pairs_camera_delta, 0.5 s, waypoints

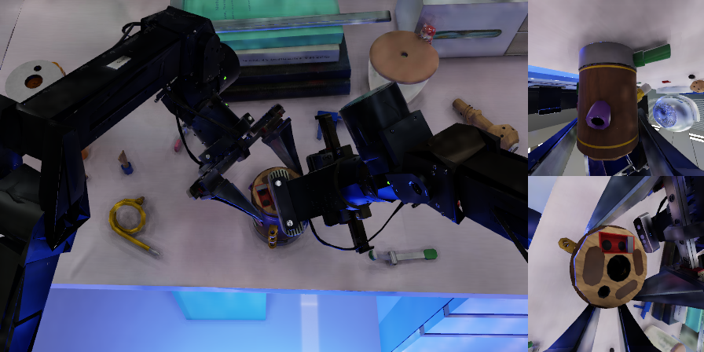R 64 19 683, -46 14 88, -28 -96 0, 22. L 16 22 666, 65 74 17, 66 -66 35, 72. Camera 682, -1 -48 -88

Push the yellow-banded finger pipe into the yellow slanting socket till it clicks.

R: position x=+9 y=-1 z=+5 rotation rx=+0.2 ry=+2.4 rz=+0.4 grip=-1 | L: grip=-41
